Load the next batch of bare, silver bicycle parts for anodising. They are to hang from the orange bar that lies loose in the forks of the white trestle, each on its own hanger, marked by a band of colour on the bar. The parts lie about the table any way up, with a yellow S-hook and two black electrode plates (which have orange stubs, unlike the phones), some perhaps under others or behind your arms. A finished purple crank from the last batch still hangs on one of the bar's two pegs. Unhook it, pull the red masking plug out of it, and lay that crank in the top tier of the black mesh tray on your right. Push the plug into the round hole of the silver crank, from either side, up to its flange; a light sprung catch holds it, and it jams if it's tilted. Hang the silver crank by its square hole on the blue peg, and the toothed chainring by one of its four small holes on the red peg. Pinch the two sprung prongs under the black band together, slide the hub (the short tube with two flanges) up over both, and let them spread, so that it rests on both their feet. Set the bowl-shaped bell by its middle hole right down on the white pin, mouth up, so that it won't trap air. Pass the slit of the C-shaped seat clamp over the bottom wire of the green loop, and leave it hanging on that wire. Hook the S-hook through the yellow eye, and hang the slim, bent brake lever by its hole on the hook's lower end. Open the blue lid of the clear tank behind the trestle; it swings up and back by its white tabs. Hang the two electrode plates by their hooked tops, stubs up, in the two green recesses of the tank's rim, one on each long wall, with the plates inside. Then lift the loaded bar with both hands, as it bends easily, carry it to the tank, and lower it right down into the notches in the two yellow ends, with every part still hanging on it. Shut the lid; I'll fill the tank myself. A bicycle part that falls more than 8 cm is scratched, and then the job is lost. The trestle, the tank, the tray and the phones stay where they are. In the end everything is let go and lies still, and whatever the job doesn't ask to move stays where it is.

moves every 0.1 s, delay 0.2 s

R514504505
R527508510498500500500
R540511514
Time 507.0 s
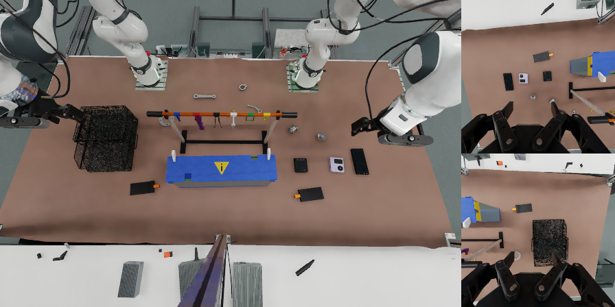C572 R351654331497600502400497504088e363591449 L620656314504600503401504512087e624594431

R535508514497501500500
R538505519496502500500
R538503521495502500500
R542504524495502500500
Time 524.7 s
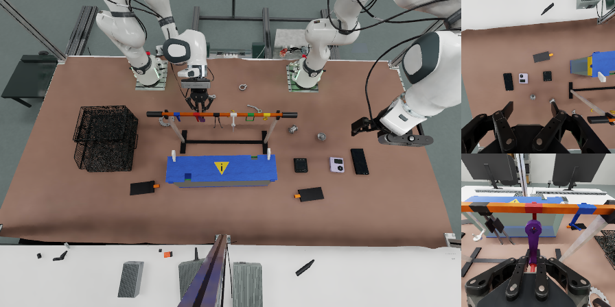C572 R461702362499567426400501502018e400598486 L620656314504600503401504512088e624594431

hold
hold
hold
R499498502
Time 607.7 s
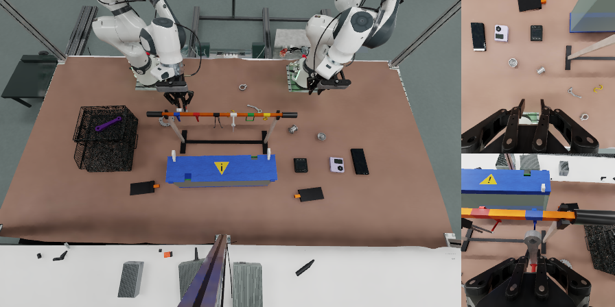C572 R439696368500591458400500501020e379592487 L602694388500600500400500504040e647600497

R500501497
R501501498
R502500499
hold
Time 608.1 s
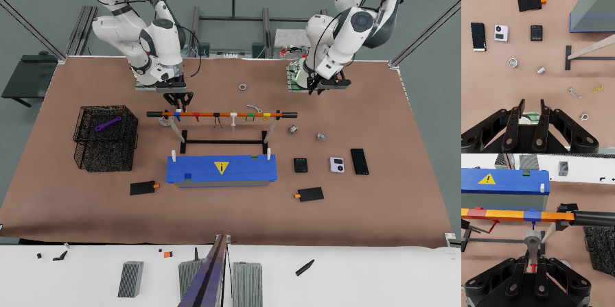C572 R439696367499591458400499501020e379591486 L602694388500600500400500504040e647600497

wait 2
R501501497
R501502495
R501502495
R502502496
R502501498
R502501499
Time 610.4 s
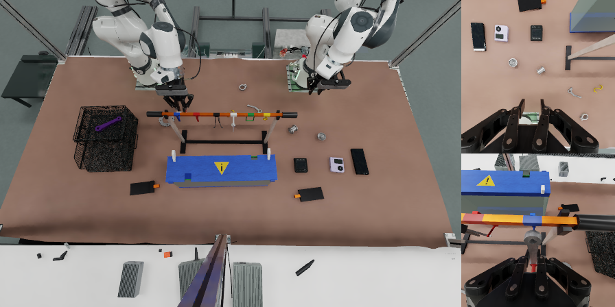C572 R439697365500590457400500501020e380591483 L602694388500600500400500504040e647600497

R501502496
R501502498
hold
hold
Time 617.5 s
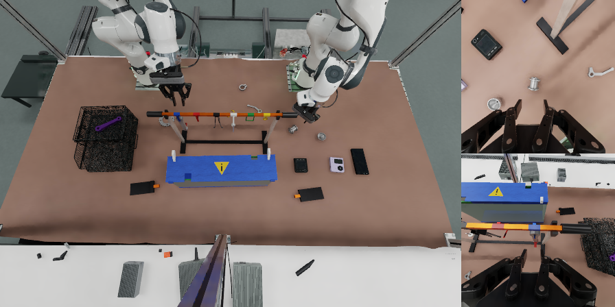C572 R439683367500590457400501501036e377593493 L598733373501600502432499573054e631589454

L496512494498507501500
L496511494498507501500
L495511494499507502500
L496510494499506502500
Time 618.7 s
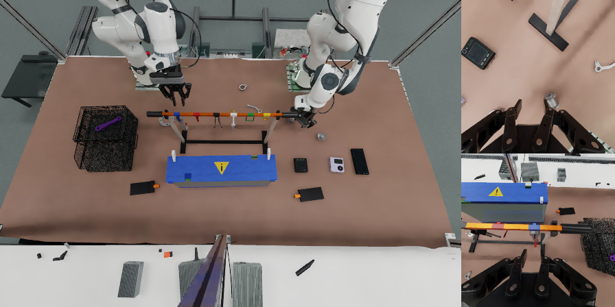C572 R439683367500590457400501501036e377593493 L597739370501600501442500581054e625589447

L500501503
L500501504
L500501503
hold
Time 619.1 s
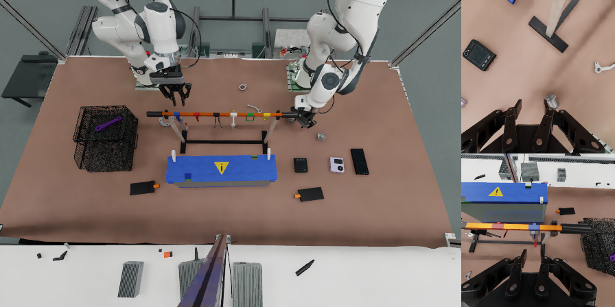C572 R439683367500590457400501501036e377593493 L597739370500600500442500581054e625589447

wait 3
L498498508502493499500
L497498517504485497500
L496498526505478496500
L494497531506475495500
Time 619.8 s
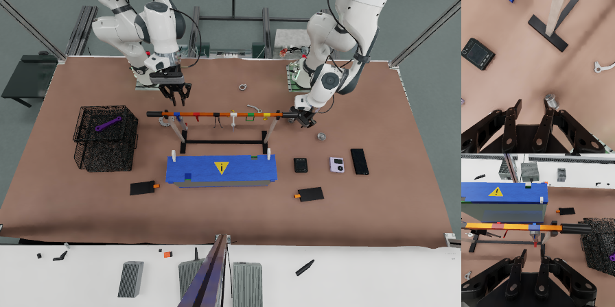C572 R439683367500590457400501501036e377593493 L597740371500600501438499579054e625589447

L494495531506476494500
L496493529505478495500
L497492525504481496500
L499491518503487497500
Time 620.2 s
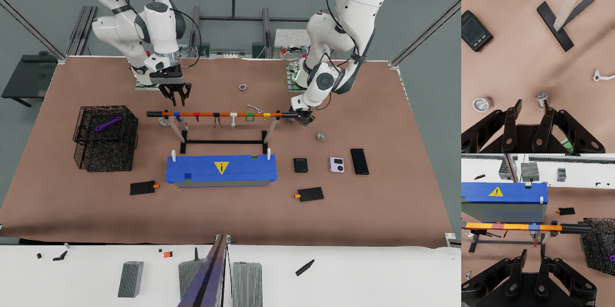C572 R439683367500590457400501501036e377593493 L595741379504600508422498563054e625589448

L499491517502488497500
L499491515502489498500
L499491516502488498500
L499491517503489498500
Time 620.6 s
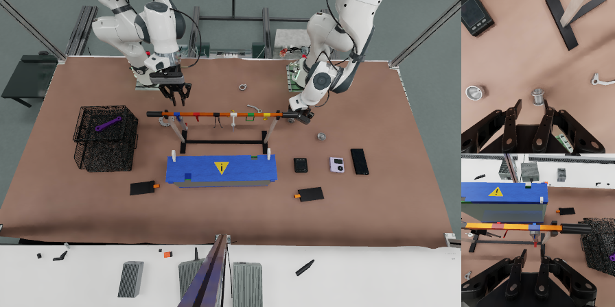C572 R439683367500590457400501501036e377593493 L595741382506599511416499554054e625589449

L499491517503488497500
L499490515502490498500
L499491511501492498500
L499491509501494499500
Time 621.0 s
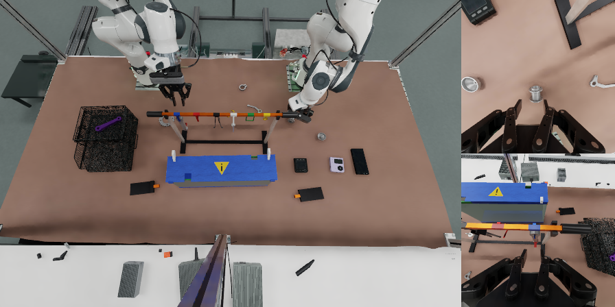C572 R439683367500590457400501501036e377593493 L595741385506599514411499546054e625589449

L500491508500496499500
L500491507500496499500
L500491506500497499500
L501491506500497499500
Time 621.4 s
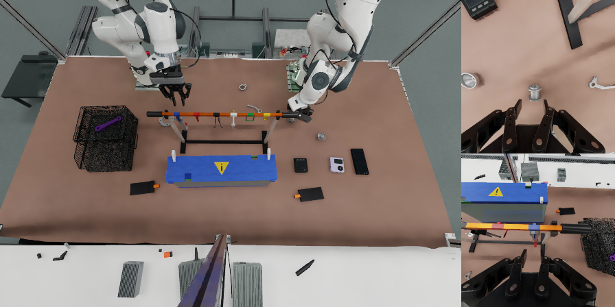C572 R439683367500590457400501501036e377593493 L594741386506599515410499544054e625589450

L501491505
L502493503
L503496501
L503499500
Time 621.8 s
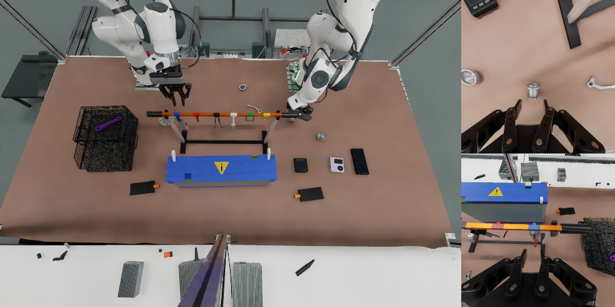C572 R439683367500591457400501501036e377593493 L594739388506599515409499542054e627589452

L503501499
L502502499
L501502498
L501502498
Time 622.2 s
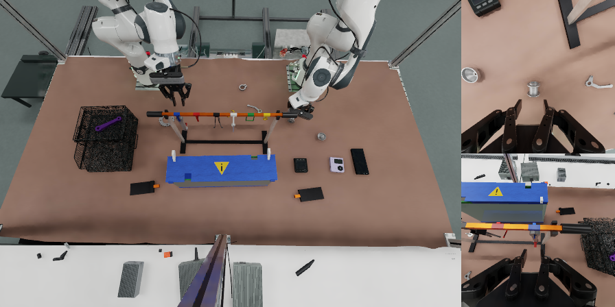C572 R439683367500591457400501501036e377593493 L594738388506599515409499541054e628589454

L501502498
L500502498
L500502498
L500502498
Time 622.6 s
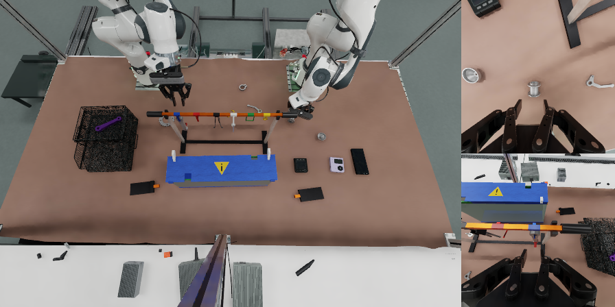C572 R439683367500590457400501501036e377593493 L595738388506599515409500542054e627589453

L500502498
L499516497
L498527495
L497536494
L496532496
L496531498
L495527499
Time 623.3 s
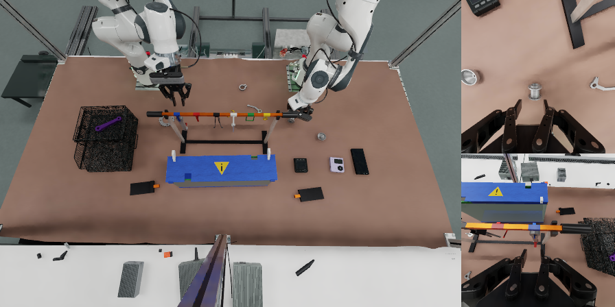C572 R439683367500590457400501501036e377593493 L595744387507599514409501542054e624589449

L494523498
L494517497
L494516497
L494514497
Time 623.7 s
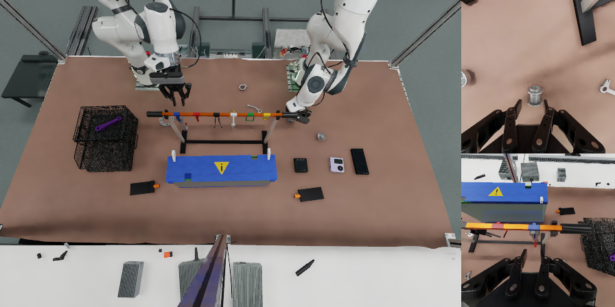C572 R439683367500590457400501501036e377593493 L596750388508599514409502541054e619590443

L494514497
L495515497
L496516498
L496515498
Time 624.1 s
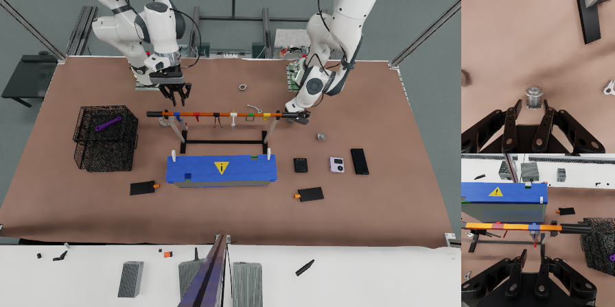C572 R439683367500590457400501501036e377593493 L595753388508599515409501541054e617591440

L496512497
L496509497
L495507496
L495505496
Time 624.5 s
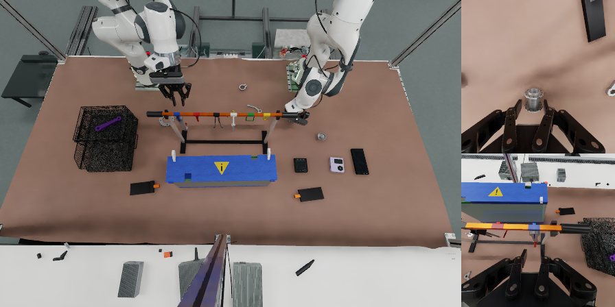C572 R439683367500590457400501501036e377593493 L596755389508599515409501541054e615592438

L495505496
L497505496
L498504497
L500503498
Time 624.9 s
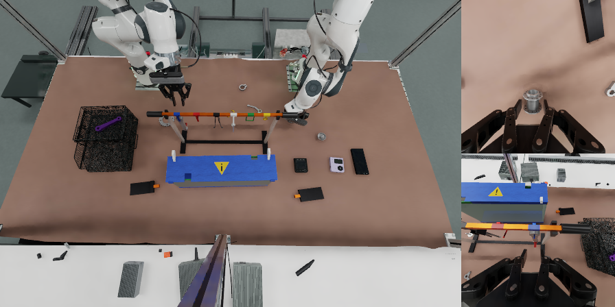C572 R439683367500590457400501501036e377593493 L594756388507599515409500542054e614592437

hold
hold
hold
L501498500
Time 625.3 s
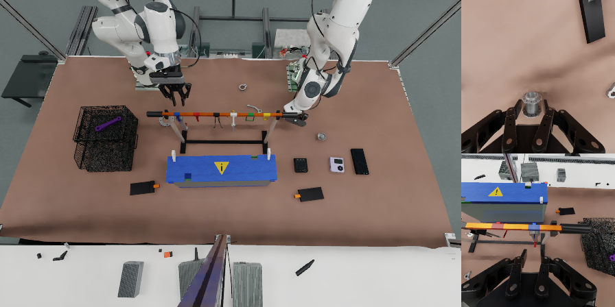C572 R439683367500590457400501501036e377593493 L594757388507599515409500542054e613593436

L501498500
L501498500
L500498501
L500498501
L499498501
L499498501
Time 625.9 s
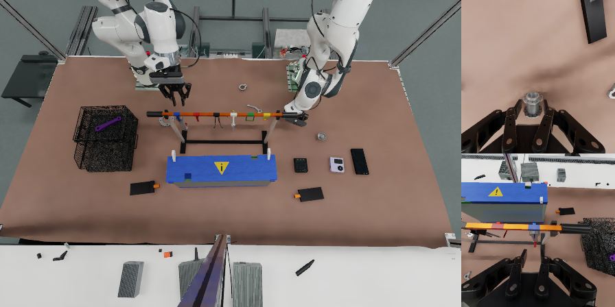C572 R439683367500590457400501501036e377593493 L594757387507599515409500542054e613593436

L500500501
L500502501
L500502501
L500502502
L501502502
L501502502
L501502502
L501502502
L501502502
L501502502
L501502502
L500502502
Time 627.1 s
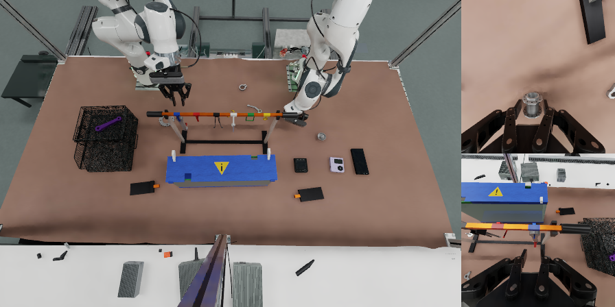C572 R439683367500590457400501501036e377593493 L594757388507599515409500542054e613593436

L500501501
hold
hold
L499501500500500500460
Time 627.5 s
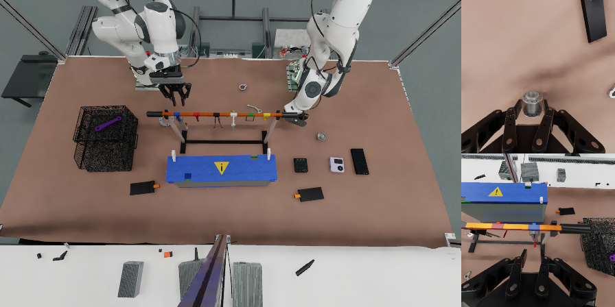C572 R439683367500590457400501501036e377593493 L595757388507599515409500542054e613593436

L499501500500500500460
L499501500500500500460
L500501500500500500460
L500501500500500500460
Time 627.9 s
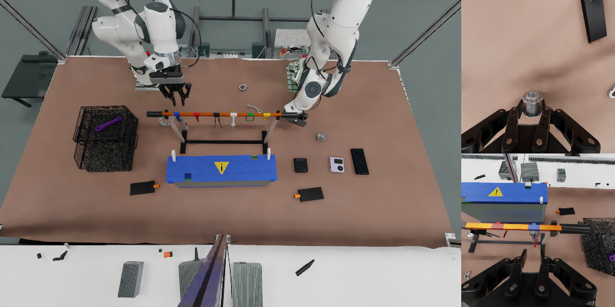C572 R439683367500590457400501501036e377593493 L595757388506599515409500542043e612593436

L500501500500500500460
hold
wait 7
L500501500500500500520
L500501500500500500520
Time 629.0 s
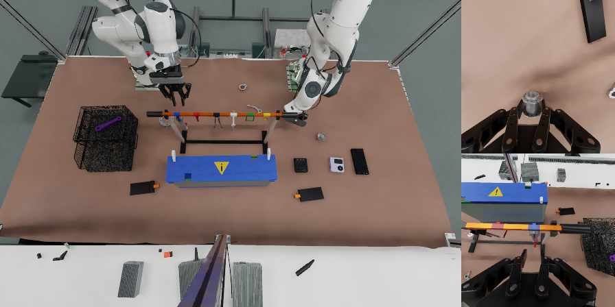C572 R439683367500590457400501501036e377593493 L594757388506599514409500542043e612593436

L500501500500500500520
L500500500500500500514
L501499499
L501497498
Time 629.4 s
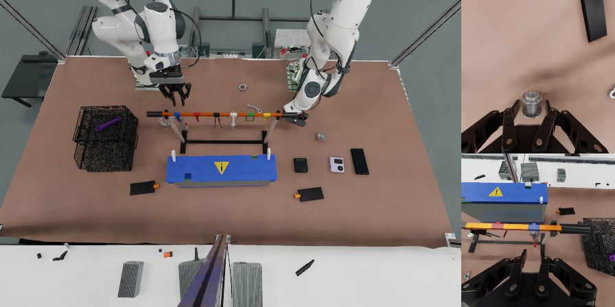C572 R439683367500590457400501501036e377593493 L594758388507599515409500542063e612593435

L500496497
L500496498
L499496498
L499496498
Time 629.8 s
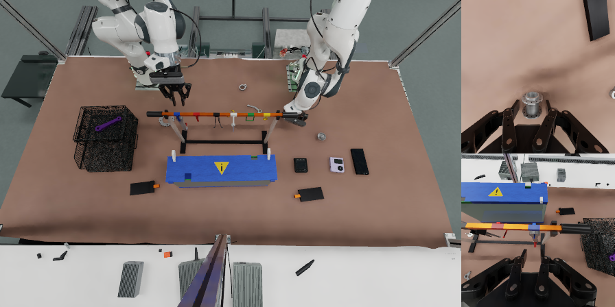C572 R439683367500590457400501501036e377593493 L595758388507599515409500542063e612594435

L499496498
L499496499
L499486499
L499477498
L499467497
L500461497
